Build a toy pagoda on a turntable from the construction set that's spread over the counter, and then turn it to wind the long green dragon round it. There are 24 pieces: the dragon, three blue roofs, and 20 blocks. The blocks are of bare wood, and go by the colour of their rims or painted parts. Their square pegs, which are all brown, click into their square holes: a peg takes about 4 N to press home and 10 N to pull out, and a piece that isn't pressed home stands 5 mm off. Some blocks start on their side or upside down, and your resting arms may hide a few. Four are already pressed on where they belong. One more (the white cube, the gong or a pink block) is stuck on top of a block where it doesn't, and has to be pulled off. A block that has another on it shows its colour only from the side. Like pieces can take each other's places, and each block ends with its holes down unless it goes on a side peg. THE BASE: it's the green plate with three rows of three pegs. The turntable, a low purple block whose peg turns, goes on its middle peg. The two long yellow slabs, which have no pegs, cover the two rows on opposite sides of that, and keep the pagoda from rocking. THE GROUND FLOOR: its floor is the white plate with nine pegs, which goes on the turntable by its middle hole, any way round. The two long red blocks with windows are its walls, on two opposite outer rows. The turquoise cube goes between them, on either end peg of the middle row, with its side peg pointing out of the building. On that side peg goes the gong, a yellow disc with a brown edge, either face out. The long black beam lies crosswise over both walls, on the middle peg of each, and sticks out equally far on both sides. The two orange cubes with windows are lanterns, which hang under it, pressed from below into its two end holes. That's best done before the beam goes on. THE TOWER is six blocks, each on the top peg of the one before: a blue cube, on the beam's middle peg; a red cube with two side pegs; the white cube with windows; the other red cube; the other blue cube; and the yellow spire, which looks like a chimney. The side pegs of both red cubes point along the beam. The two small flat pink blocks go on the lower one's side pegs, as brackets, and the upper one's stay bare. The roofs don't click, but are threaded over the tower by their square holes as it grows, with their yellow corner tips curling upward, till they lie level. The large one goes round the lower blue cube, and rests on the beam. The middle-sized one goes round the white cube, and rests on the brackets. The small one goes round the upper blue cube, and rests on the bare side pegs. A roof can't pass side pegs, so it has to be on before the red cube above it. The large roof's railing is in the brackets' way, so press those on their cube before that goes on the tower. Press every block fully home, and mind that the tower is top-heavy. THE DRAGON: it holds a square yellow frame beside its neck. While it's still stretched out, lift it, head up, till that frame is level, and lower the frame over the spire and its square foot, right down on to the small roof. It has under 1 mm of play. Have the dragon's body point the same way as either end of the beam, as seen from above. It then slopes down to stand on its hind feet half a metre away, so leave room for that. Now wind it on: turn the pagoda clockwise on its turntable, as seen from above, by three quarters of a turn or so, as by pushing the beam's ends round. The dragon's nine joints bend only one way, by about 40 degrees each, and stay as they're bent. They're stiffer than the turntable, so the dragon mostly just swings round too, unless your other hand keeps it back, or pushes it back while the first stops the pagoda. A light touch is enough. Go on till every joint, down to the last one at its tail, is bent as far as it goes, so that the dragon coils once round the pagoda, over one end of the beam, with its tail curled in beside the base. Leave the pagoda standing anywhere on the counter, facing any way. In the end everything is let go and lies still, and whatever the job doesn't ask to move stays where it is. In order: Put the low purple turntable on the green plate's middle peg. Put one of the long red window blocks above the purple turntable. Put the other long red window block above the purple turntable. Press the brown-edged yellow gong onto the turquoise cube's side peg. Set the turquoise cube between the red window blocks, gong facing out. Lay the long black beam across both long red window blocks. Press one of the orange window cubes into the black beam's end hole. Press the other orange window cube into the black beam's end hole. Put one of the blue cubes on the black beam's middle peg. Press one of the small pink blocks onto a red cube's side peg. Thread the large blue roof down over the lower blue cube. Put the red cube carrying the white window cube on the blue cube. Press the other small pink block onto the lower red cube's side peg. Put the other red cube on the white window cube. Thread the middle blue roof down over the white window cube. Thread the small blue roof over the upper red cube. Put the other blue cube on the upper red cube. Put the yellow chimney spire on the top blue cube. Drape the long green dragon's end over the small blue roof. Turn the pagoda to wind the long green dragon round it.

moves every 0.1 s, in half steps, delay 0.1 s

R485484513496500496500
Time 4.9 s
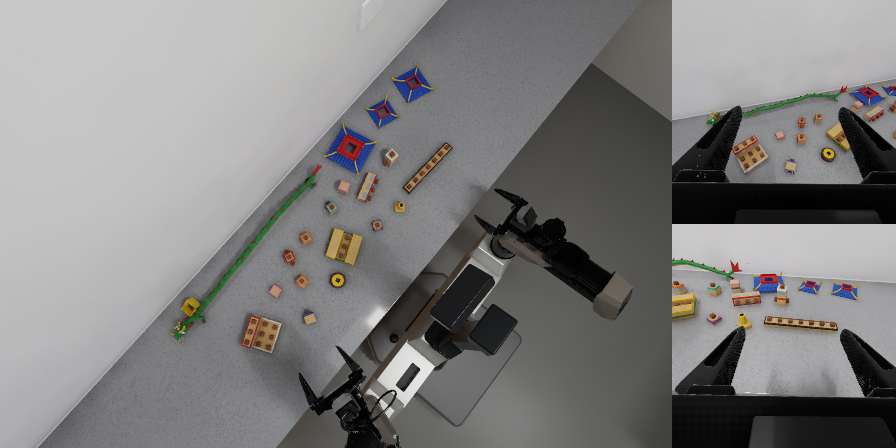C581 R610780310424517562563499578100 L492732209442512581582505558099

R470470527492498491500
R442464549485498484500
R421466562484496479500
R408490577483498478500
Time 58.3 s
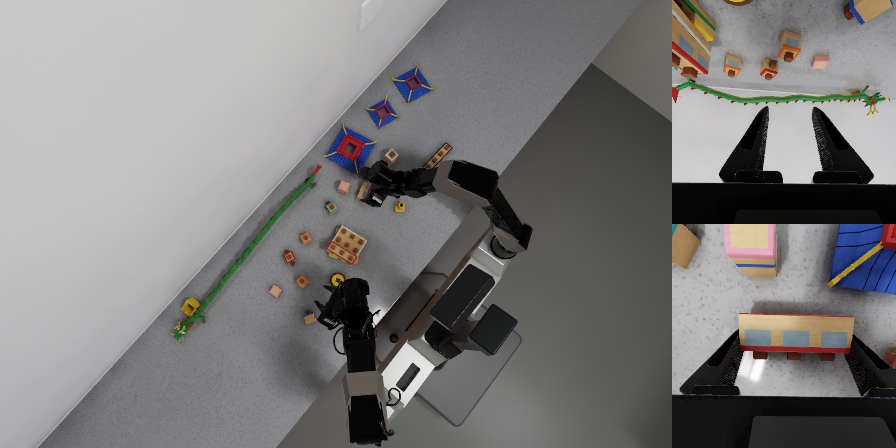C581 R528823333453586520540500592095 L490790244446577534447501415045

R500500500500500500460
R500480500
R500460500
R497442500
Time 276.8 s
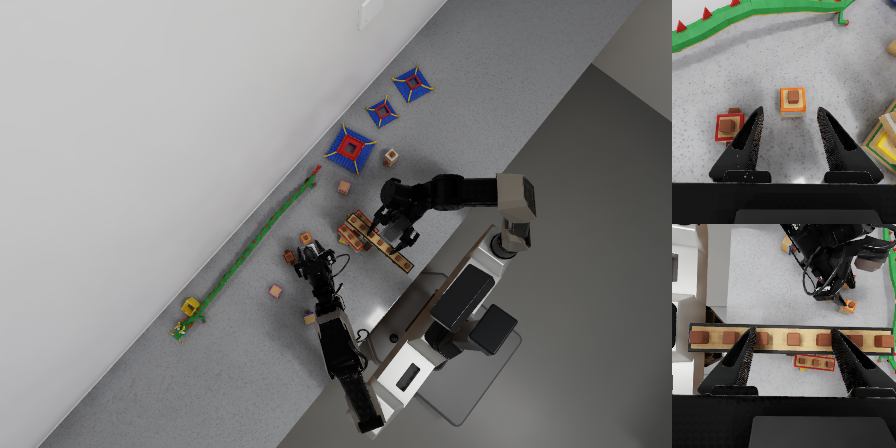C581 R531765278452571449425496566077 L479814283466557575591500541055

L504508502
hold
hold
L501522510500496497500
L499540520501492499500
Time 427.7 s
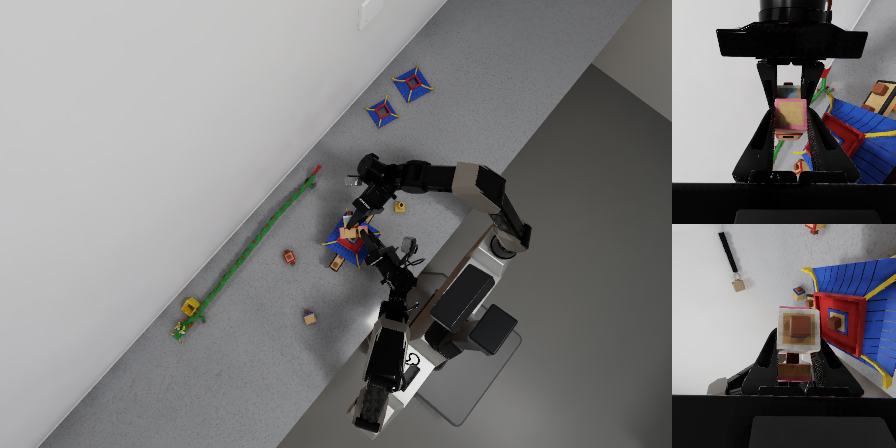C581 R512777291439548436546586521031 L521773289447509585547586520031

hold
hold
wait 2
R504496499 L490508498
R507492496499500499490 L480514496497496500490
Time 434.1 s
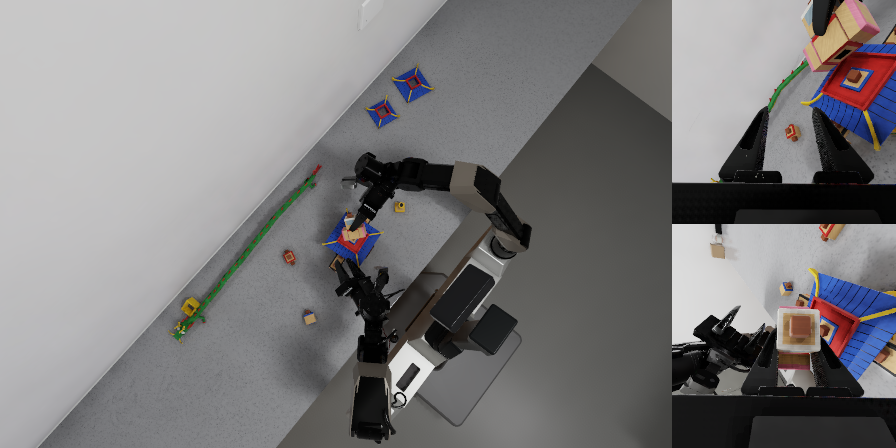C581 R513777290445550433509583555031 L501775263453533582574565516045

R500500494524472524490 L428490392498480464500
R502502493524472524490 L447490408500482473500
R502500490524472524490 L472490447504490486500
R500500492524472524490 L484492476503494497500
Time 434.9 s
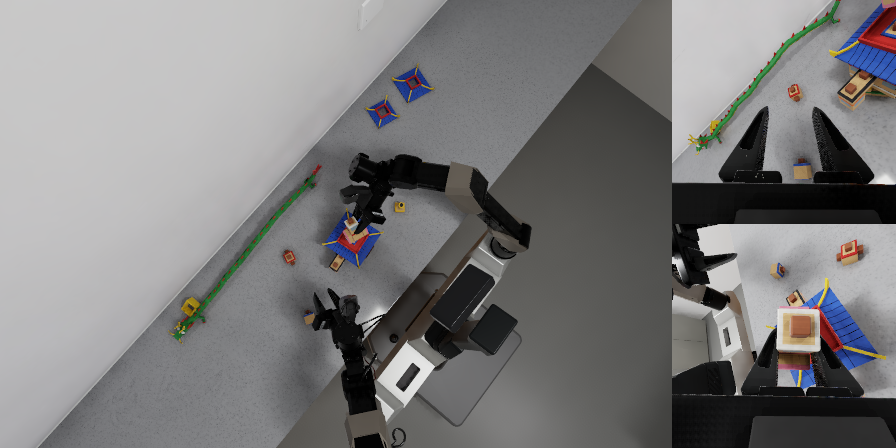C581 R514777289454556431455552573031 L492774246453544577584549523045

R502502490525470526490
R500500492525470526490
R500500492525470526490
R500502492527470527490
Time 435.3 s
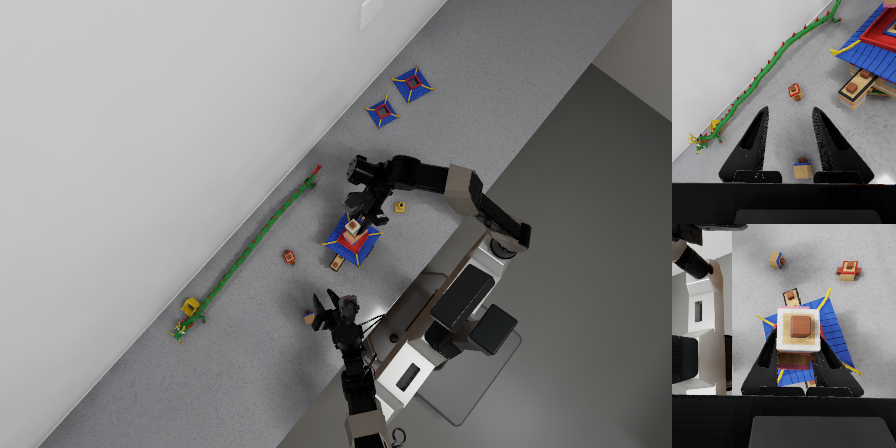C581 R514776288457561433431526568031 L491774246453544577584549524045

R502502490524470524490
R503502489523472523490
R500512492516482515490
R500524492509490508490
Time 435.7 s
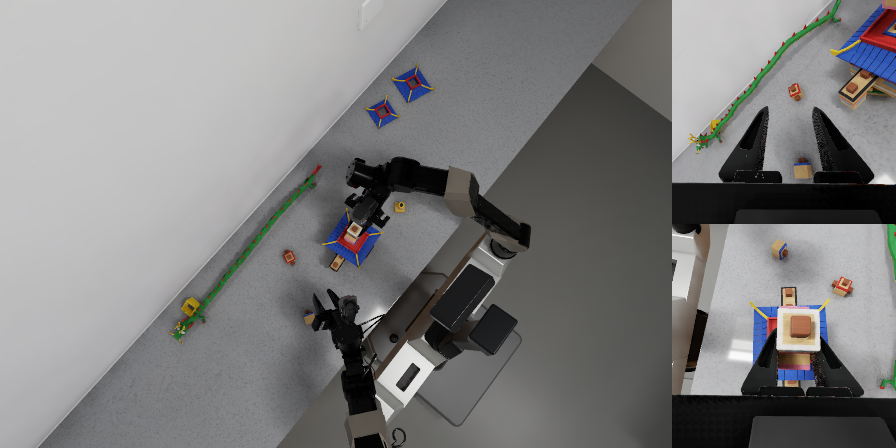C581 R514777287459565436418504557031 L491774246453544577584549524045

R500528492503494503490
R503530492
R503518495
R503506495
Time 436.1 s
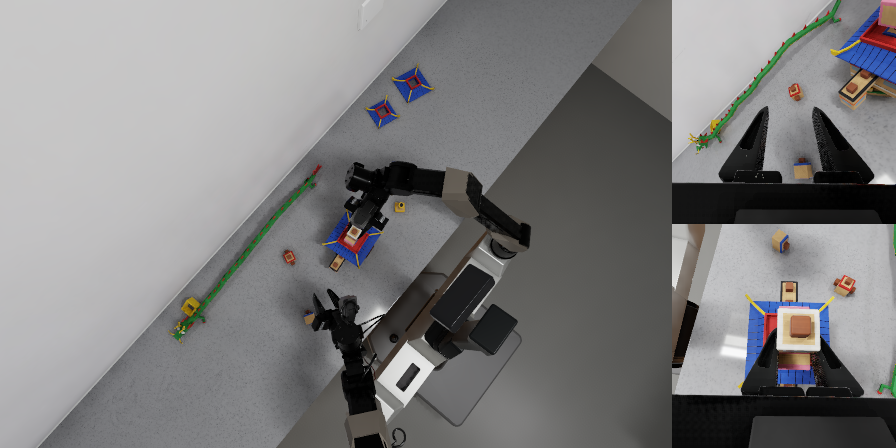C581 R515783286460566436416503555031 L491774246453544577584549524045

hold
hold
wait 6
R497504497501500504490
R495510497501502507490
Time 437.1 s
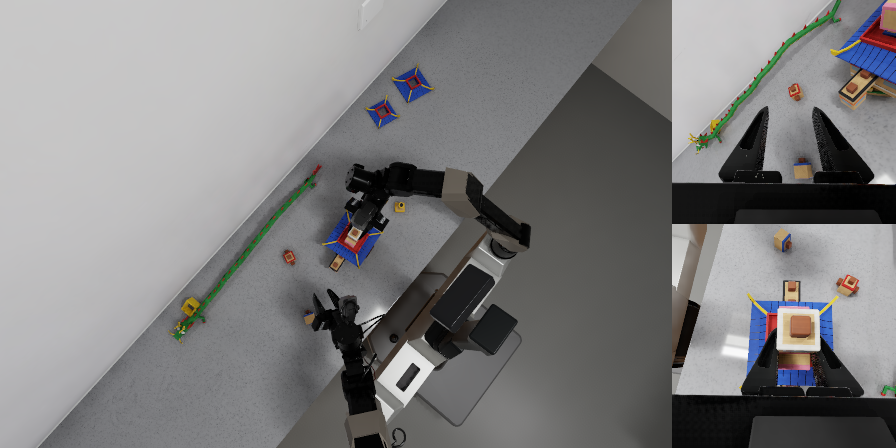C581 R514782286459565436416501555031 L491774246453544577584549524045

R500514497
R504516499
R499512499
R494508500
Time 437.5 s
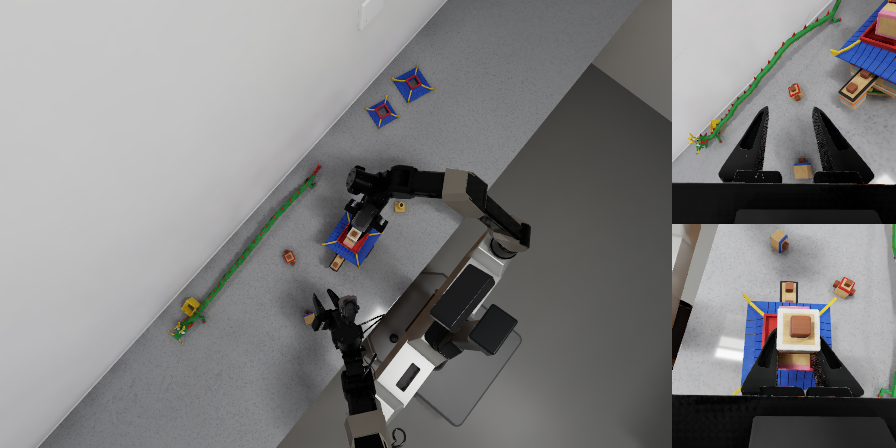C581 R514784285457564436416499555031 L491774246453544577584549524045

R497506503
R501506507
R505504506
R508504500
R504504496
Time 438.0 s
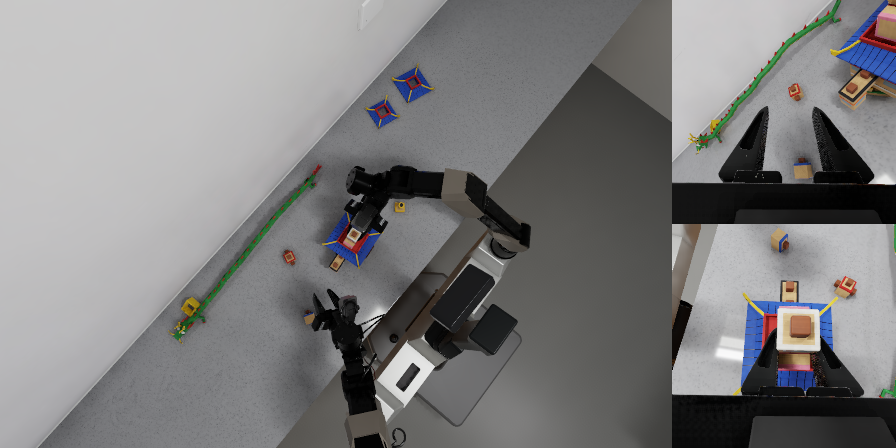C581 R514785285457564436416499555031 L491774246453544577584549524045

R500502494
R500502500
R499504501
R500504503
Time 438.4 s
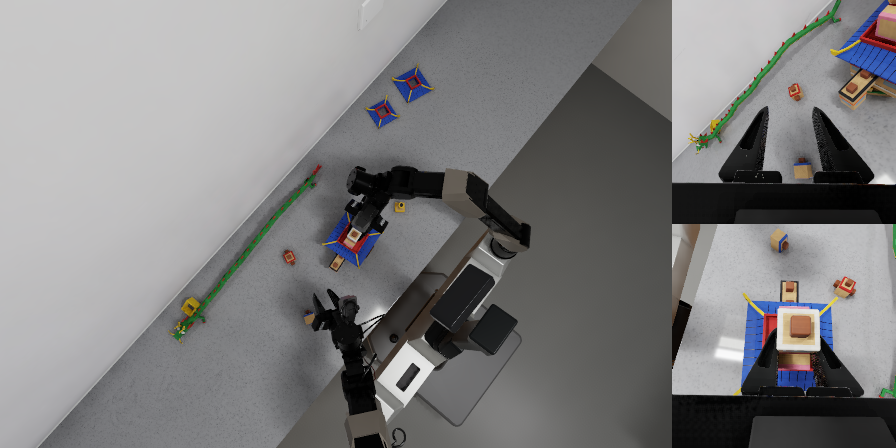C581 R514784285457564436417498555031 L491774246453544577584549524045

R500504503
R500504503
R500504503
R500504503
R500504503
R500504503
R500504503
R500504503
R501504501
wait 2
R501514501502500496490
R504526502502502490490
R504534502501502489490
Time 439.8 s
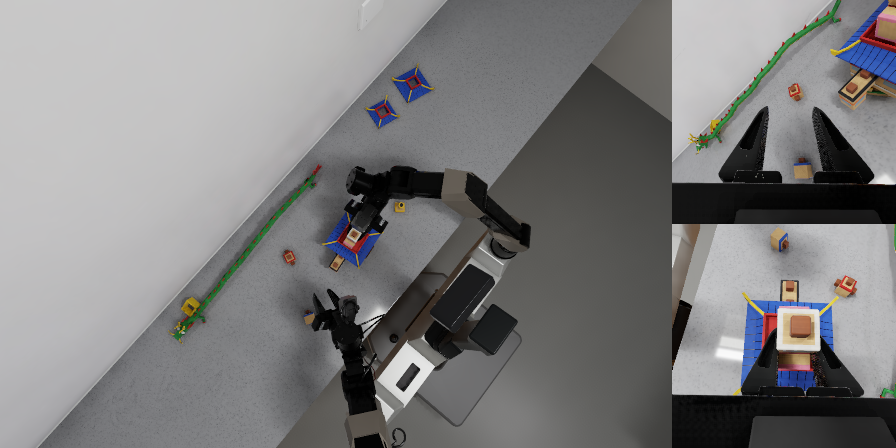C581 R514786285458565436417500555031 L491774246453544577584549524045

R505538503502502487490
R505534503503502489490
R504530502502502490490
R505524503502502493490
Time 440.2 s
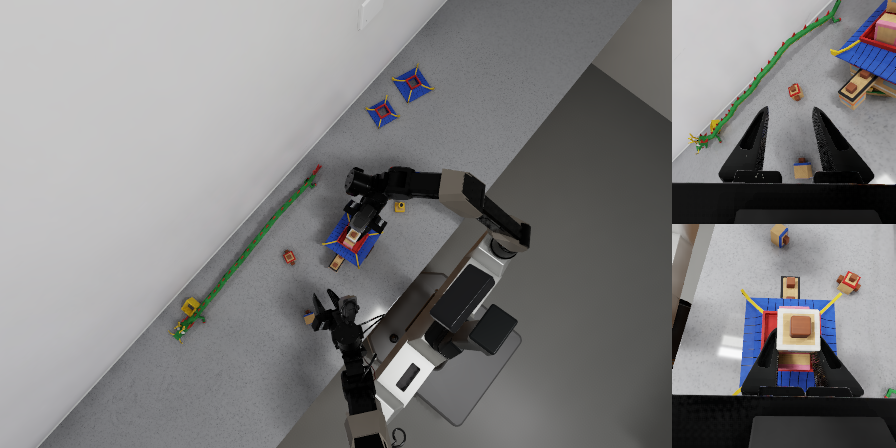C581 R514787285458565437417501555031 L491774246453544577584549524045

R505524503503502492490
R503506500500500497490
R499488499500500503490
R499490499
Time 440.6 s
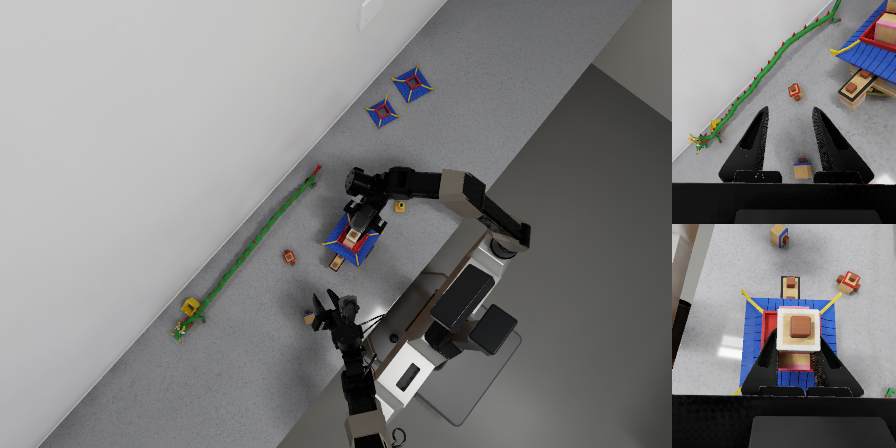C581 R514787285458565437417501556031 L491774246453544577584549524045

R500494500
R500496500
hold
L488520513500496492510
R501500499 L476538524499494484510
R501500499500500500515 L458570540497490476506
R501496499500500500515 L443590551498484470500
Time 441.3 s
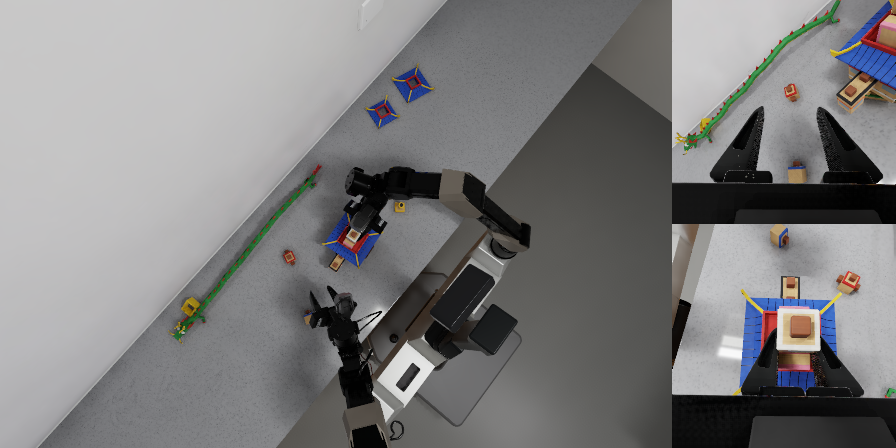C581 R514787285458565437417501556035 L489779250456546577588539527055

R500496500500500500511 L433608557495482467500
L430620560492484464500
L431618558492484464500
L435614553494484466500
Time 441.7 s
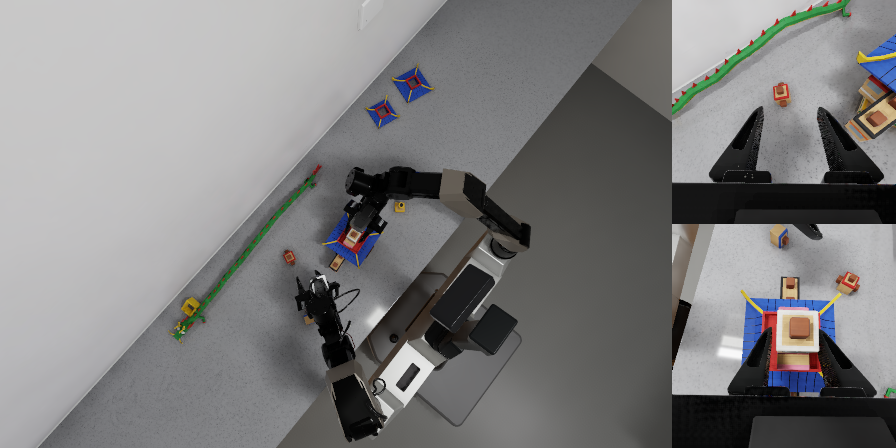C581 R514786285458565437417500556046 L477796262460556573591517537055

R508482509 L448596544495488473500
R513462518 L458584532494490478500
R517446531500502503500 L469566525495492483500
R519440542500506503500 L473554521495494486500
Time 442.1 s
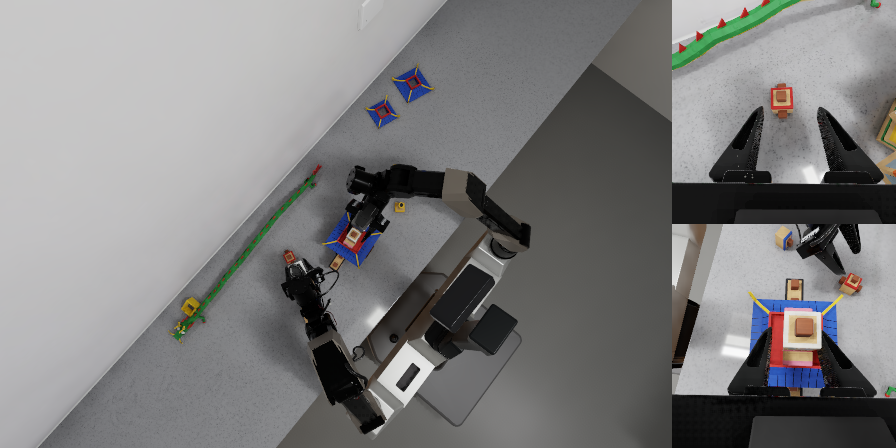C581 R516781286459565436416502555046 L469809269465562570590503543055

R518466551501514501520 L484536512496496490500
R518492553503518503520 L493520504
R527516570500528500511 L500510500
R535524584500536497500
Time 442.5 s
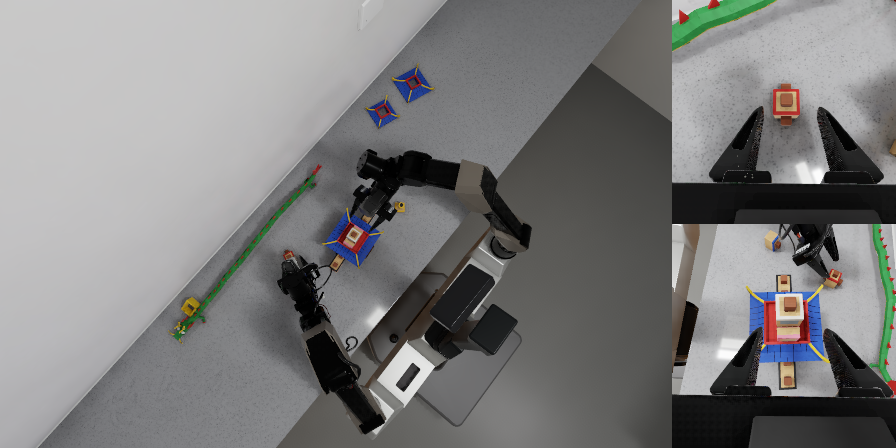C581 R519777296451564441423500564065 L467814271466564568589500545055

R546532609500544497500
R552530625500552500500
R557536637501556499500
R560538637501556499500
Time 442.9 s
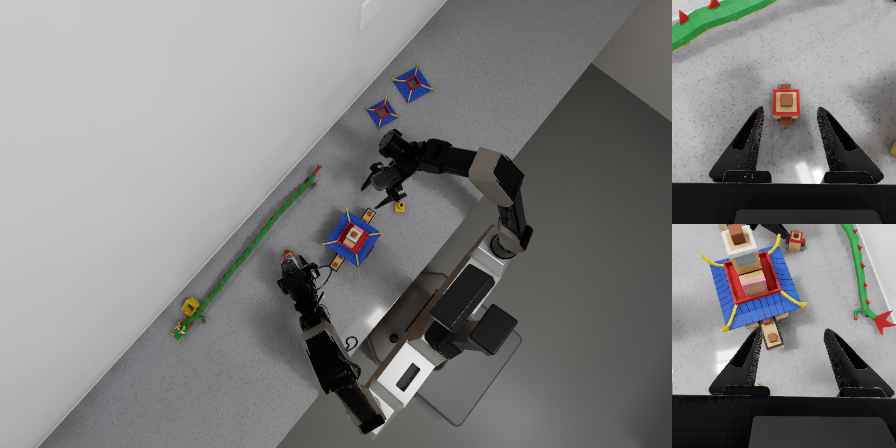C581 R528782319434564460449501586065 L467814271466565568589500545055

R559536635501556499500
R559536635501556499500
R557534634503556500500
R559536635501556499500
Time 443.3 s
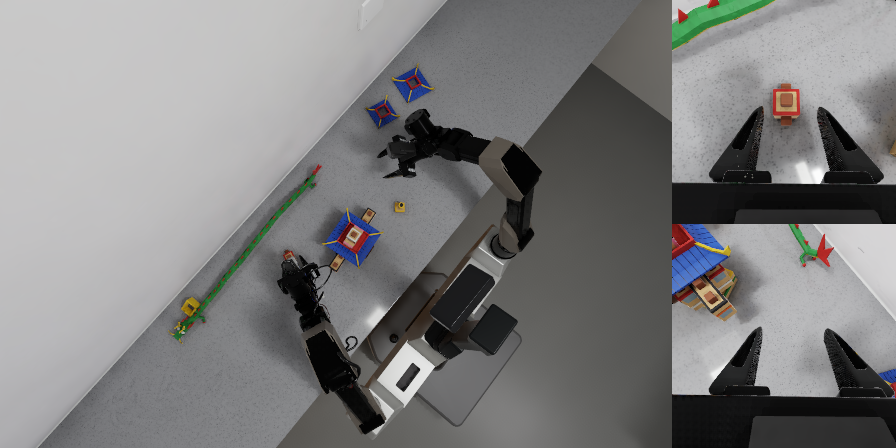C581 R538789345424564488486501599065 L467814271466565568589500545055

R560536634501556499500
R559538635501556499500
R559542632500554500500
R559540632500554500500
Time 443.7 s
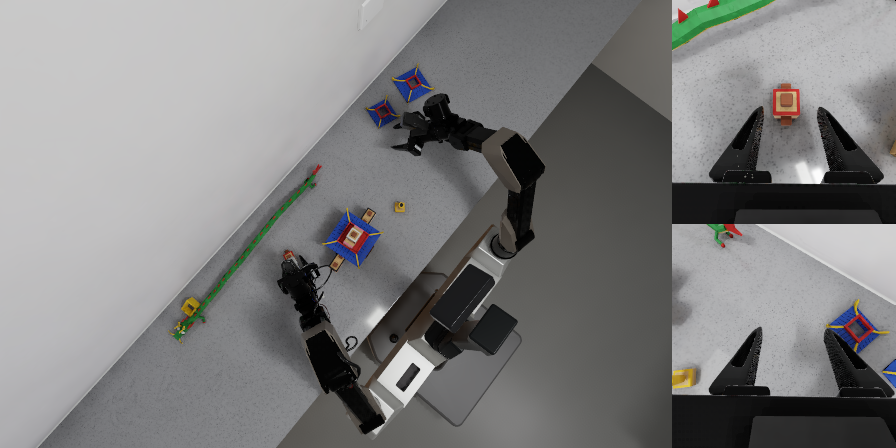C581 R548795372425564518524501597065 L467814271466565568589500545055

R562540633501556499500
R560540634501554499500
R557536634501554499500
R559534635500554500500
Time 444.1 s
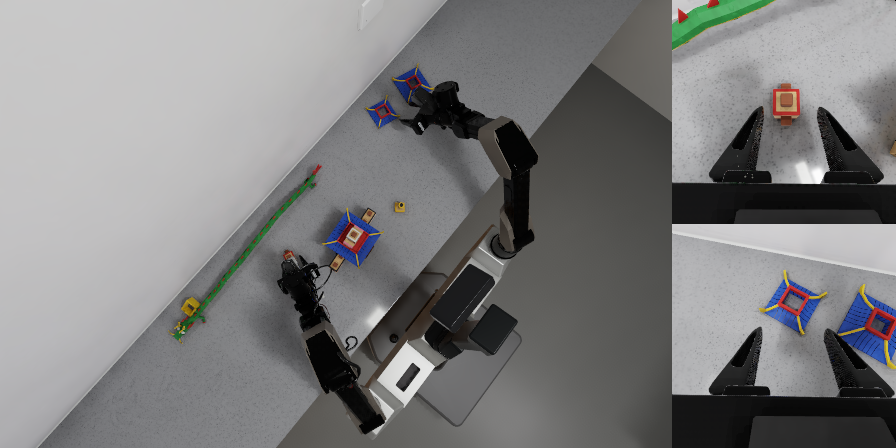C581 R560803397439565544559501580065 L467814271466565568589500545055

R555534631501552501500
R555532628503552500500
R545528602501540499500
R535522579501530499500
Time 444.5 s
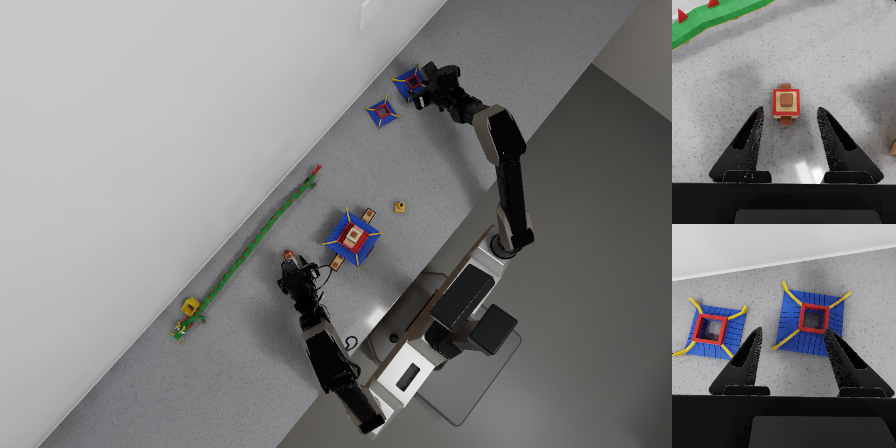C581 R569809420457564563583501556065 L467814271466565568589500545055

R520512544500516500500
R509504516
R505500503
R505500503
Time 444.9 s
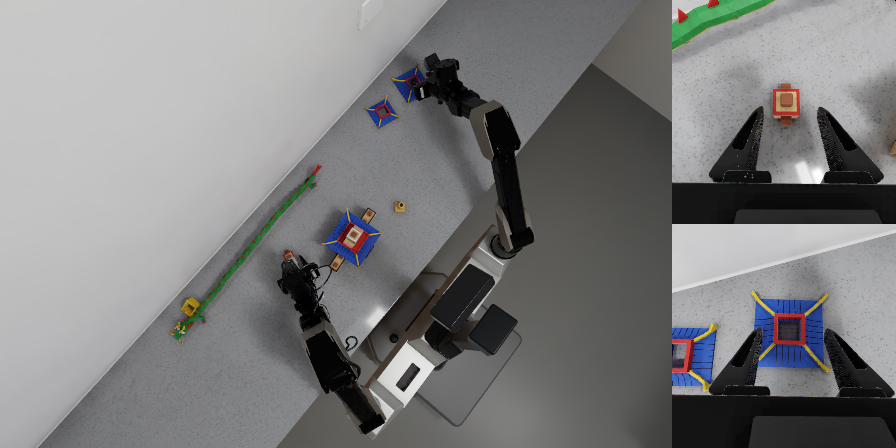C581 R572810426461565566586501550065 L467814271466565568589500545055

R505500503
R505500503
R505500503
R505500503
R504500502
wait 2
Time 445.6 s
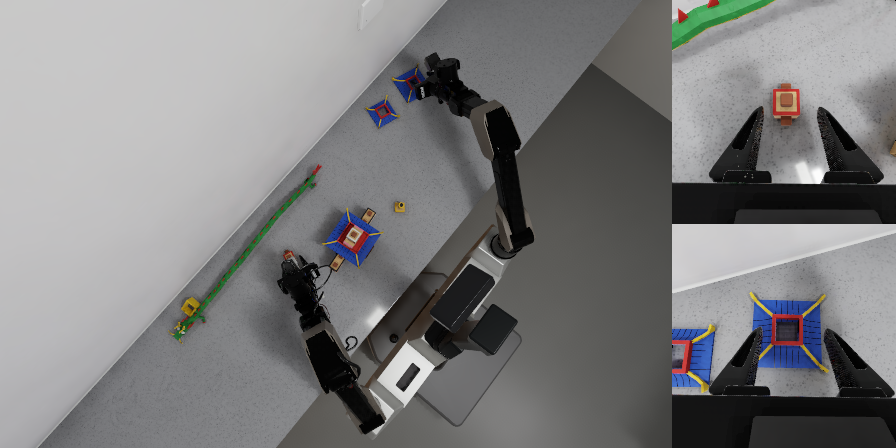C581 R572810426461564566587501550065 L467814271466565568589500545055

hold
R494518502 L493518507499498501500
R488534505 L485536513
R485546510 L486546518
R488546513 L489548515
R488532513 L492536512
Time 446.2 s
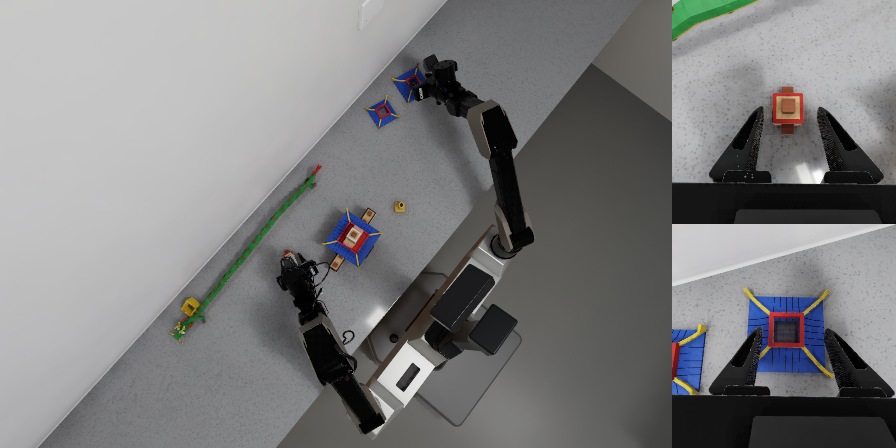C581 R572817428462565566587501549065 L465820274466565568589500545055

R487522512 L494526508
R488510505 L496514504
R490502501 L497504503
R493500498
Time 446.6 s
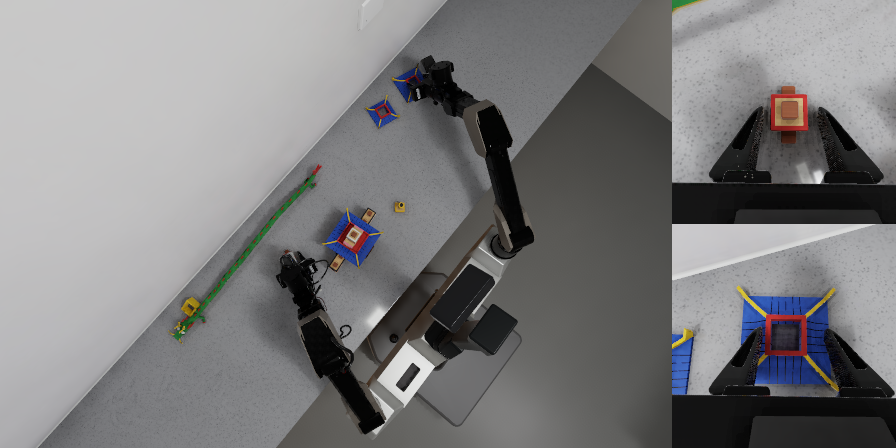C581 R571820430462565566587501549065 L464823275466565567589500545055

R494498500
R494498500
R494500500
R496500498
R495502497
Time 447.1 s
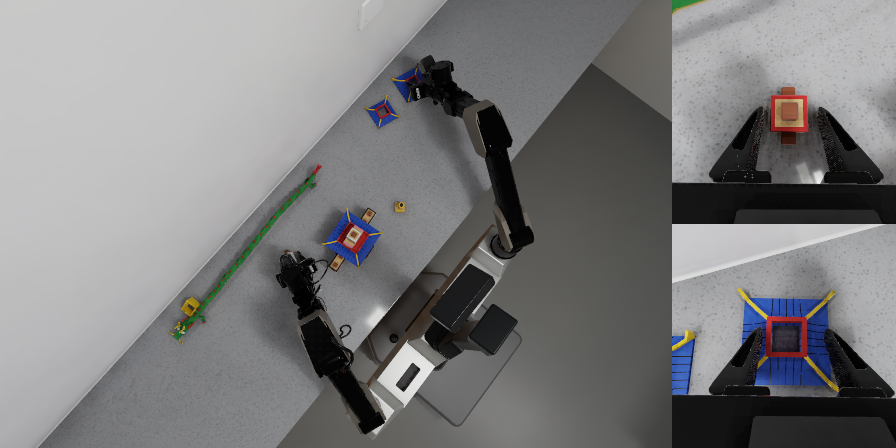C581 R571819430462565566587501549065 L464823275466565568589500545055

R496500498
R494498500
R496500498
R495502497
R495500497
R494500500
R494500500503498500460 L500500500500498500460
R495500497501498499460 L500500500500498500460
R495500497500500500460 L503500500500500500460
R496502498500500500468 L503500500500500500470
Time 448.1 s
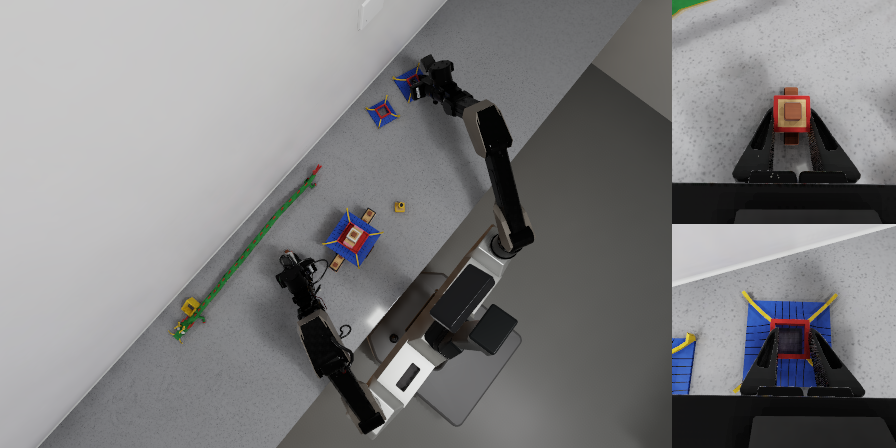C581 R570819430462564567587501549020 L464823275465565567589500546031

R496500498500498500480 L503502500500500500470
R496500498 L503500500501500499470
R496500498 L504502502
R497502497 L503502500
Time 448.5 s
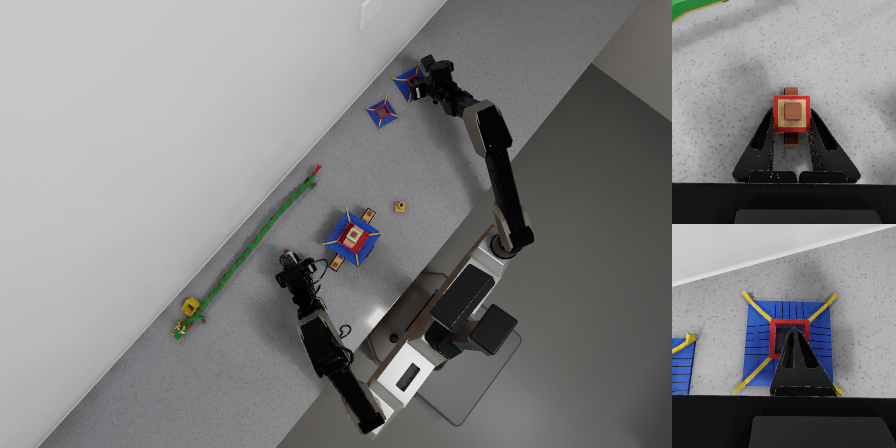C581 R570819430462564567587501549000 L463823275464564568589500547031

R497502497 L503502500
R496480498 L503482500
R496460498 L504462499
R496446498 L501444501
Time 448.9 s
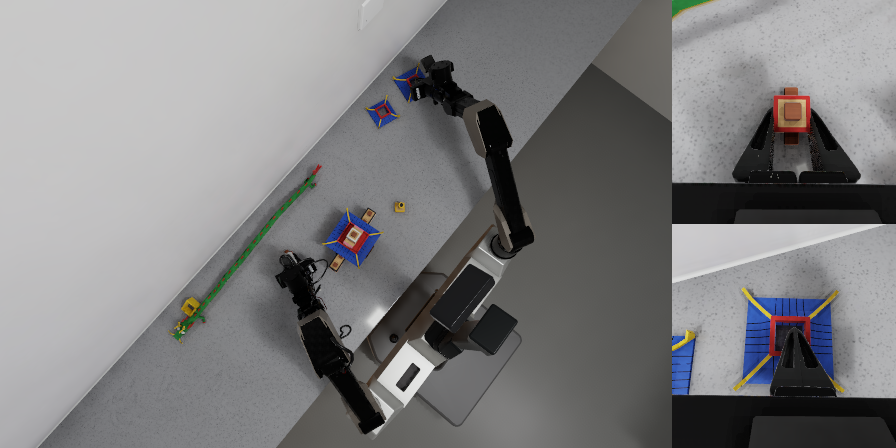C581 R571818429462566565587501549000 L464822274465566566589500547031

R494434502 L500432506
R496458501 L501452504
R496484501 L503474503
R496502498 L504494502
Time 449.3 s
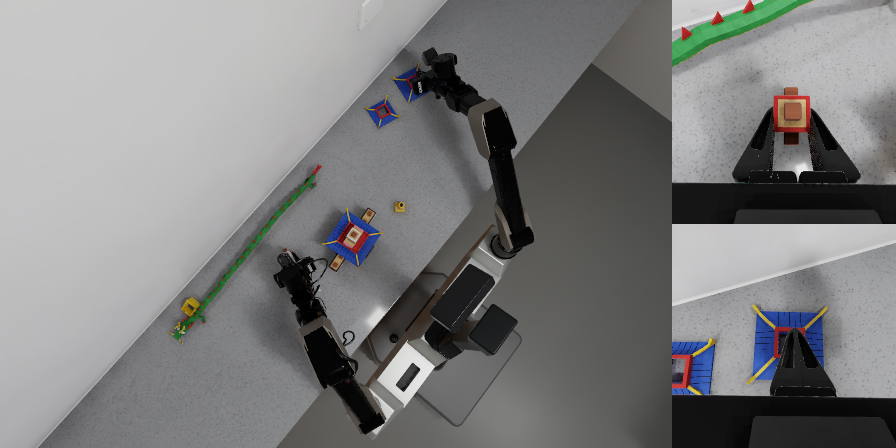C581 R570808430461563567587501550000 L463813275464564568589500547031

R497506497 L504500499
R497506497 L506500500
R497504497 L503502500
R497504497 L506502500
R497504497 L506500500
R497502497 L504500502
L503502500
hold
L506500500
L503500500
R499508499501500499540 L504500502
R500516500501500499540 L506500500
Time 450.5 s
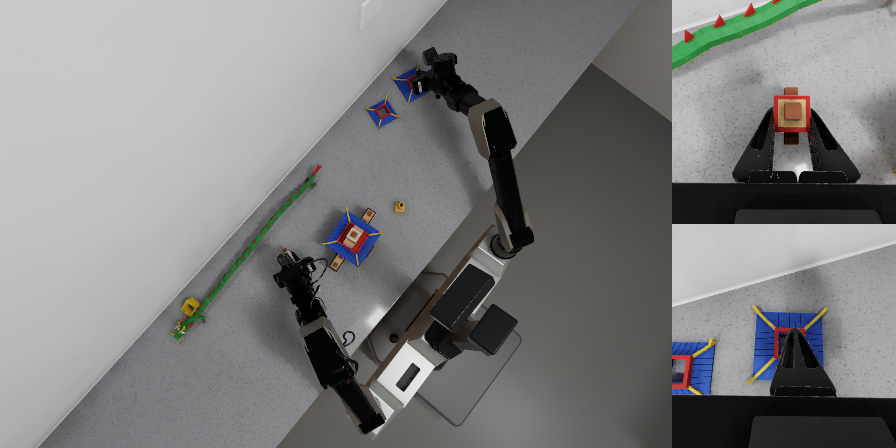C581 R570809430461564567587501550011 L463813275464564568588500547031

R500520500500500500540 L506500500
R501522499499500499535 L506500500
R501524499499500499522 L503502500
R500524500500500500509 L503502500
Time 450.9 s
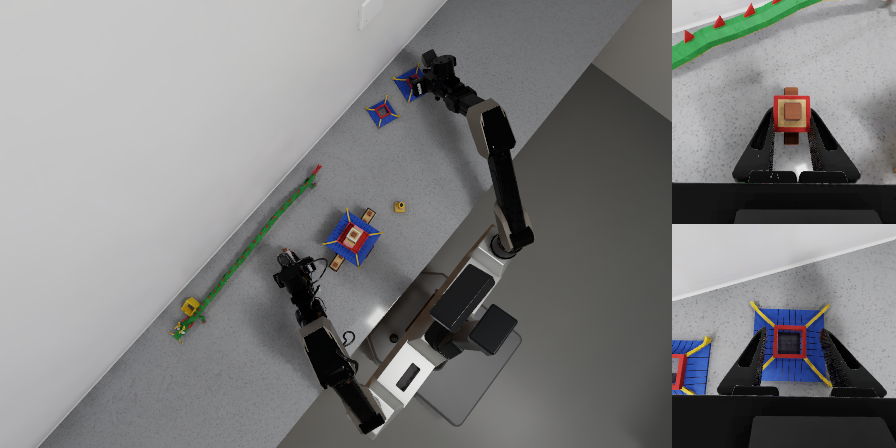C581 R570812430461564566587501550065 L463813275464564568588500547031

R500532500 L506502500
R501538499 L504500499
R500536497 L504500499
R499530499 L506500500
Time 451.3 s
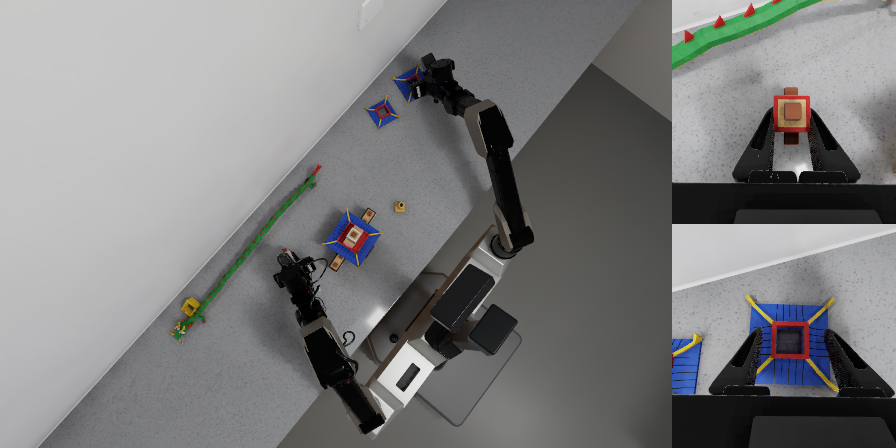C581 R570818430461564566587501550065 L463813275464564568588500547031

R497516500 L503500500
R497506500 L506502500
L504502499
L504502499
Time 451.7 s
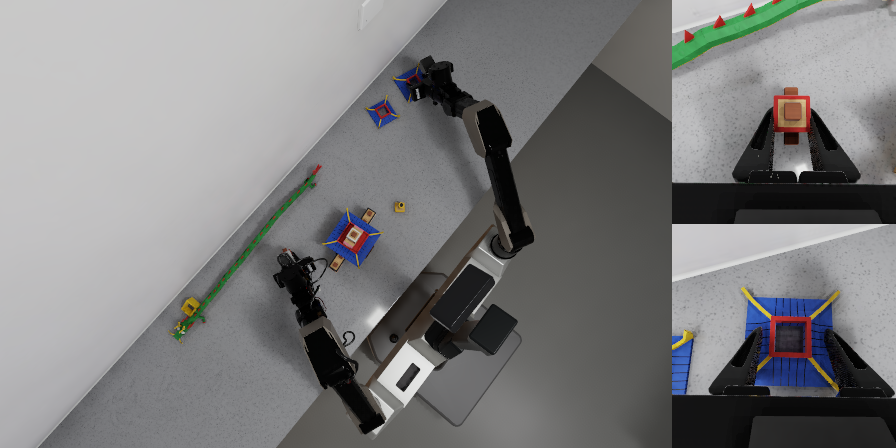C581 R570820430461564566587501550065 L463813275464564568588500547031

L504500502
L504500502
L506502500
L506500500
L504502499
L503502500
L504502502
L504500499
L506500500
R499502499 L504500499
L506502500
L504500502
L504502502
